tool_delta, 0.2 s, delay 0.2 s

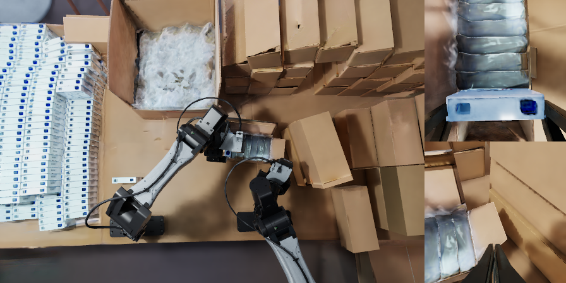R 220 947 45, 36 53 76, 92 -8 -38, 3. L 52 965 110, 50 86 -4, -10 2 -99, 85. Camera 1101, 0 99 12, 100 0 0

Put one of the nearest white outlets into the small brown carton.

R500500500500500500501 L493501509498504499485
